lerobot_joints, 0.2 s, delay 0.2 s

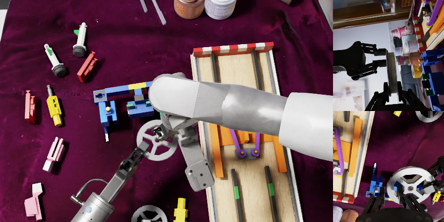R joints 108 15 -113 -93 -7 -40 60, 379 11 208, 7 3 -100, -47 88 -1, 23. L joints -40 60 109 -121 32 45 45, 348 73 190, 84 -54 5, 8 3 -100, 15. Camera 126 13 1113, 32 2 -95, 6 -100 0
{"right_j1.pos": 108.4, "right_j2.pos": 14.6, "right_j3.pos": -112.7, "right_j4.pos": -92.7, "right_j5.pos": -6.7, "right_j6.pos": -39.9, "right_j7.pos": 59.8, "right_grip.pos": 32, "left_j1.pos": -40.0, "left_j2.pos": 59.6, "left_j3.pos": 109.0, "left_j4.pos": -120.8, "left_j5.pos": 32.2, "left_j6.pos": 44.8, "left_j7.pos": 44.9, "left_grip.pos": 21}

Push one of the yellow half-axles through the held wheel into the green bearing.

{"right_j1.pos": 110.2, "right_j2.pos": 13.3, "right_j3.pos": -115.5, "right_j4.pos": -91.1, "right_j5.pos": 3.8, "right_j6.pos": -39.0, "right_j7.pos": 61.9, "right_grip.pos": 33, "left_j1.pos": -41.9, "left_j2.pos": 60.8, "left_j3.pos": 107.2, "left_j4.pos": -117.7, "left_j5.pos": 30.0, "left_j6.pos": 39.5, "left_j7.pos": 44.9, "left_grip.pos": 0}
